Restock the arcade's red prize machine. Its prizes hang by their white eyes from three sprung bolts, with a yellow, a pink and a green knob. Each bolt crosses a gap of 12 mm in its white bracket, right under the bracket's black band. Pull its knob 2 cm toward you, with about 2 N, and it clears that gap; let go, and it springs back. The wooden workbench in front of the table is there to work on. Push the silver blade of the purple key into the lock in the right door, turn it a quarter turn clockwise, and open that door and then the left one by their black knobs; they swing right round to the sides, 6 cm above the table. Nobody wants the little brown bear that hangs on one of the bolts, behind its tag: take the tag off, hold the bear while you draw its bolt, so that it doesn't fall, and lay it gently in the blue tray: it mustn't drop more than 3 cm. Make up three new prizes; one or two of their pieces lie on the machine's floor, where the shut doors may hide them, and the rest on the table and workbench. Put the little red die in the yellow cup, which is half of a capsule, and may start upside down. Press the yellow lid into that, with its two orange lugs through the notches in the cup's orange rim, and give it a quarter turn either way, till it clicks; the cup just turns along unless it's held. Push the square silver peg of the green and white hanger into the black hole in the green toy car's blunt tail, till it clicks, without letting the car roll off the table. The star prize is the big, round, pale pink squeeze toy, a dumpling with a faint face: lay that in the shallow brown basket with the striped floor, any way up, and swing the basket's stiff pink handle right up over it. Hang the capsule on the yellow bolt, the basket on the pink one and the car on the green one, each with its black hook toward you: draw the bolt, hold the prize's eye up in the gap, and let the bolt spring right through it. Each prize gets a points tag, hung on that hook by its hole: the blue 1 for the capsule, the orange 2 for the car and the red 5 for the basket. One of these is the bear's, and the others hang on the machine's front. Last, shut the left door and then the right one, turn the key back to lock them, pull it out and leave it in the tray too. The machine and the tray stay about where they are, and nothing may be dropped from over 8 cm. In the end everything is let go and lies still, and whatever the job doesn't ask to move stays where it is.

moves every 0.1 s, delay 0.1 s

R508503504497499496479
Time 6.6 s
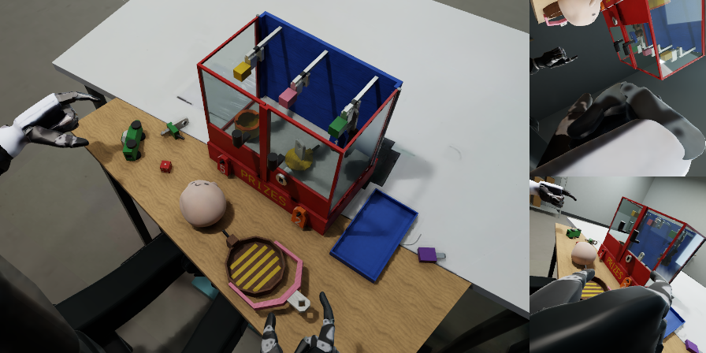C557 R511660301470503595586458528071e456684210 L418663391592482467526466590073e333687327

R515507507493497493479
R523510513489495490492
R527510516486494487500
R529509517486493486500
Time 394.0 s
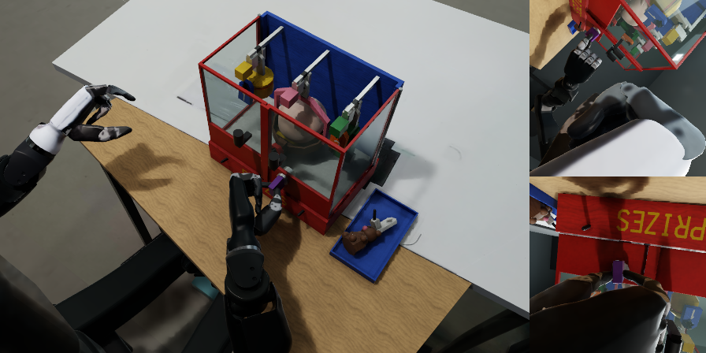C557 R505677363573531561433515573012e508670255 L440653386594496467521430568046e344689341

hold
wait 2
R500500500501500502493
R499500500503499503493
R499501500504499504493e507493498
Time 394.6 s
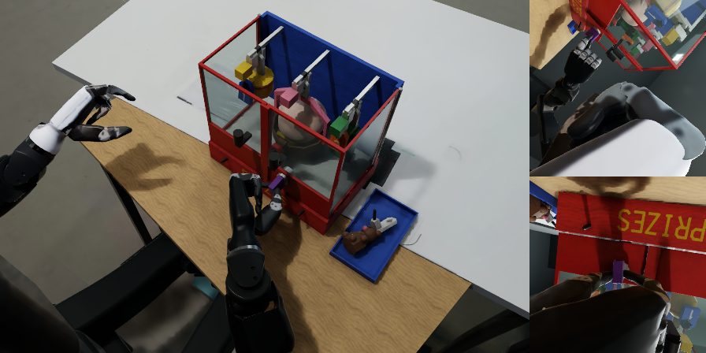C557 R506677363572531561432515572012e509668255 L440653386594496467521430568047e344689341

R500501499503500505493e509491498
R500500499503499503493
R500500499503499503493
R500501498503499503493
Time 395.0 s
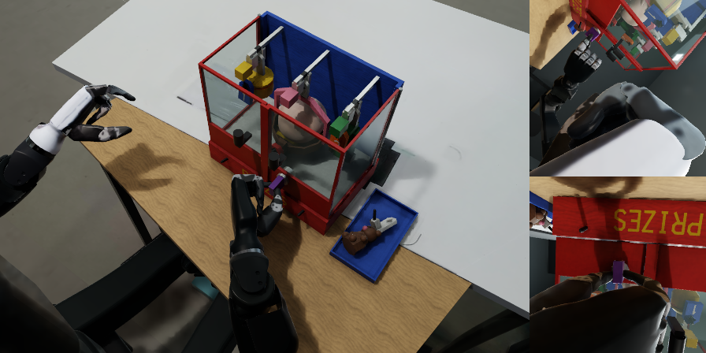C557 R506677363570532564431508572012e511667255 L440653386594496467521430568047e344689341

R499501497503498502493
R498501497502498501493e505495496
R498500496501498501493e507493497
R497500496499498501493
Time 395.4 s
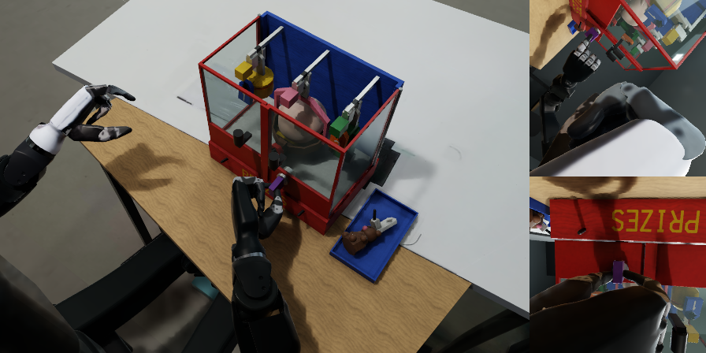C557 R505678363568531566430505571012e511666254 L440653386594496467521430568047e344689341

R497499496498499502493
R496499496
R496499497498501502493
R496500497499502502493
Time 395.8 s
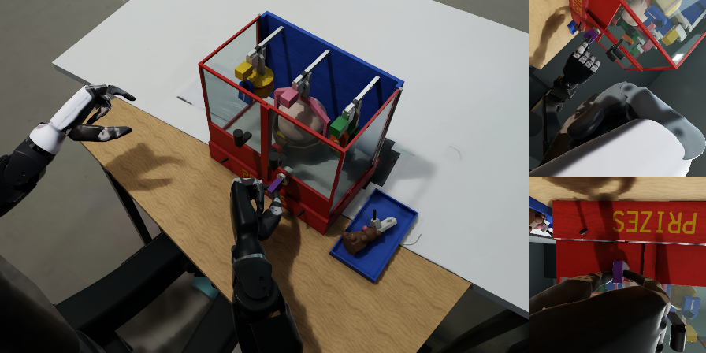C557 R505677362567534566429505570012e513665253 L440653386594496467521430568047e344689341

R496500497501502500493
R496500497502502499493e500500500
R495500497503503499493e499501500
R495499497503503499493
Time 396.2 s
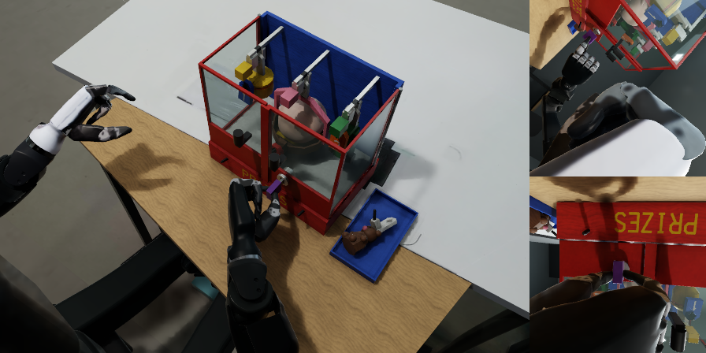C557 R504678361570533563431506573012e513665253 L440653386594496467521430568047e344689341

R496500497502503500493
R496499498501502502493
R497498499500502503493
R498497499499500503493
